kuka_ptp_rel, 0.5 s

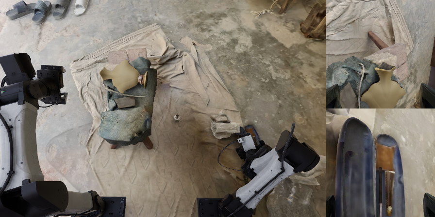R joints -42 142 28 71 -14 -61, 296 -461 59, 70 -30 -65, 18 -81 56, 90. L joints 19 93 97 -54 12 -72, 416 360 456, 65 1 -76, 76 -6 65, 82. Camera 56 -10 1031, 41 1 -91, 1 -100 0

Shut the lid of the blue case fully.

R: PTP_REL {A1 -2.38, A2 -6.49, A3 0.25, A4 -11.00, A5 -1.44, A6 -1.13}
R: GRIP(90.1)
L: GRIP(82.2)
